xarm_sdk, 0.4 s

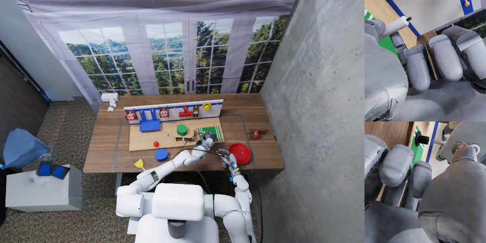R 430 -266 111, 53 84 -11, -61 46 64, 42, tips -59 -132 244, -56 -183 245, -21 -128 155, -1 -126 152, 16 -134 143. L 584 -172 94, 89 40 -22, 42 -91 7, 9, tips -66 164 213, -67 181 213, -33 154 119, -11 157 116, 4 170 108. Camera -157 -15 1381, 55 0 -83, 1 -100 0
right.set_servo_cartesian([430.0, -266.3, 110.6, 99.5, 49.7, 155.2])
right.set_gripper_position(380)
right.move_thumb(-58.8, -131.9, 244.1)
right.move_index(-56.0, -183.3, 244.7)
right.move_middle(-20.8, -128.2, 154.7)
right.move_ring(-0.7, -126.3, 151.7)
right.move_little(15.8, -133.6, 143.1)
left.set_servo_cartesian([583.9, -172.5, 94.1, 163.4, -76.7, 41.0])
left.set_gripper_position(84)
left.move_thumb(-66.3, 163.8, 212.6)
left.move_index(-67.3, 181.3, 213.2)
left.move_middle(-33.3, 154.1, 119.0)
left.move_ring(-11.1, 157.0, 116.4)
left.move_little(4.3, 169.8, 107.6)

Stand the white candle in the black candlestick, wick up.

right.set_servo_cartesian([429.9, -266.1, 110.6, 99.4, 49.7, 155.1])
right.set_gripper_position(390)
right.move_thumb(-58.4, -132.6, 244.0)
right.move_index(-55.8, -182.8, 244.6)
right.move_ring(-0.7, -126.2, 151.8)
left.set_servo_cartesian([584.3, -172.9, 84.7, 163.1, -76.0, 41.3])
left.set_gripper_position(0)
left.move_thumb(-66.3, 163.6, 212.6)
left.move_index(-67.2, 181.2, 213.2)
left.move_middle(-33.3, 154.1, 119.1)
